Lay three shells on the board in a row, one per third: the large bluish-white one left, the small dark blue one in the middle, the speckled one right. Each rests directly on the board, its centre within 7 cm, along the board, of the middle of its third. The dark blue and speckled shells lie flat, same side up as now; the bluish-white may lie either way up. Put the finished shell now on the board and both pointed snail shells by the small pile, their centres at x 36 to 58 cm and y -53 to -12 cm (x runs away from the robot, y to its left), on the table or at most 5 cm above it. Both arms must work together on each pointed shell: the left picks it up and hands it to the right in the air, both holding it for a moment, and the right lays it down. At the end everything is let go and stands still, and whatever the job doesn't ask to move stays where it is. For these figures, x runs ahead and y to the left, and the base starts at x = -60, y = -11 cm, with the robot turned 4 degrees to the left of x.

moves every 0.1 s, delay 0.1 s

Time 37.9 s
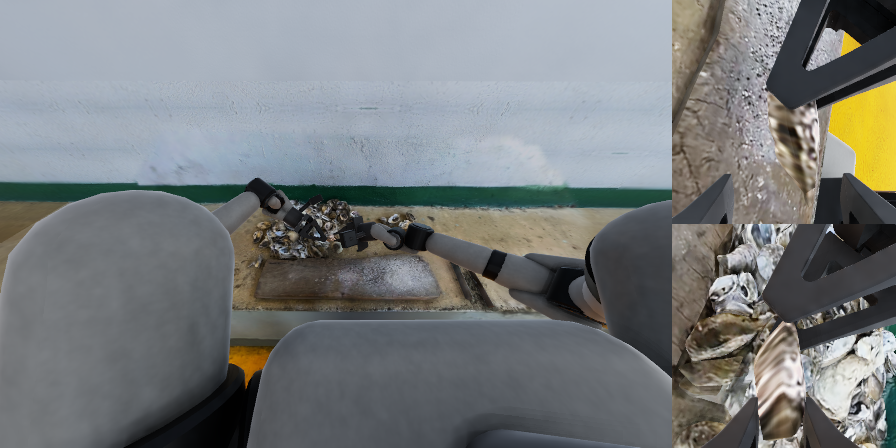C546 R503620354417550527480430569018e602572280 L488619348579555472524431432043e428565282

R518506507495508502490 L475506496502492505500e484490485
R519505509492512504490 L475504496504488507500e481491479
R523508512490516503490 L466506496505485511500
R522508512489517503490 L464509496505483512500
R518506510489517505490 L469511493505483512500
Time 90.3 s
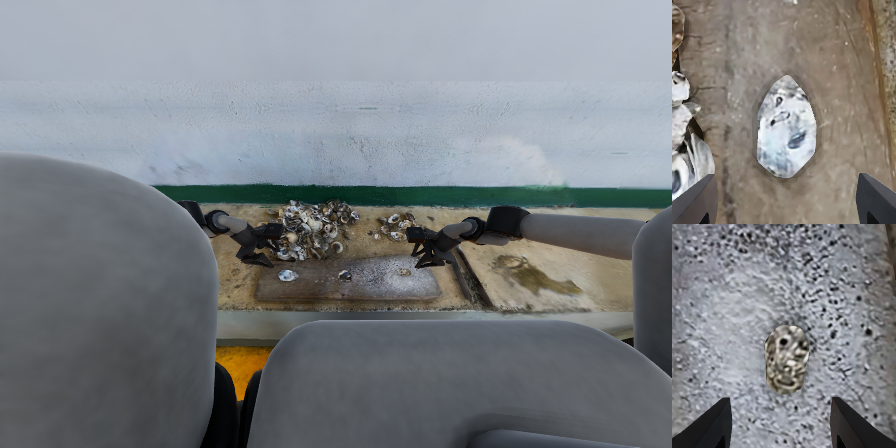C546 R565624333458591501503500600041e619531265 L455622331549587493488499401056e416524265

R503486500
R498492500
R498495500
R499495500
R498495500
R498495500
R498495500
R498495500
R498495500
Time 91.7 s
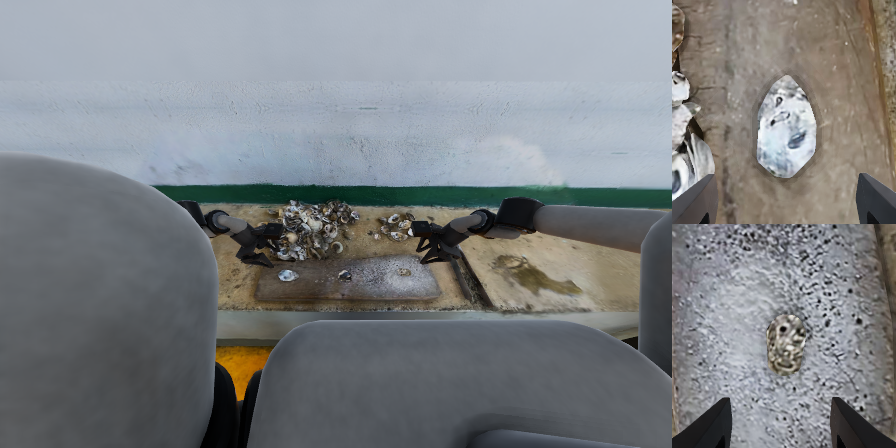C546 R565621332458591501503500600041e620528264 L455622331549587493488499401056e416524265

hold
hold
hold
hold
hold
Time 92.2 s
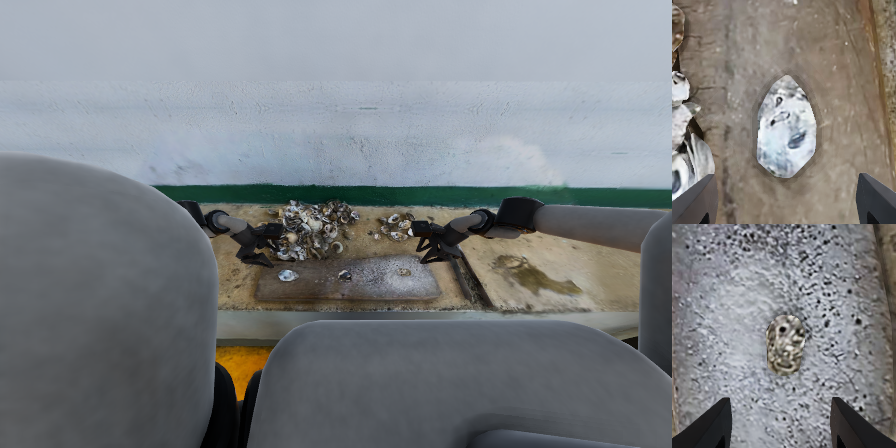C546 R565621332458591501503500600041e620528264 L455622331549587493488499401056e416524265

hold
hold
hold
hold
hold
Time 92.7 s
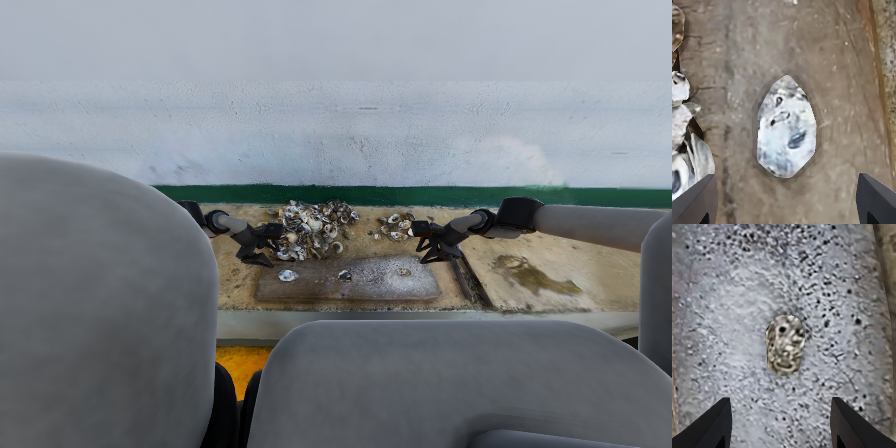C546 R565621332458591501503500600041e620528264 L455622331549587493488499401056e416524265

done
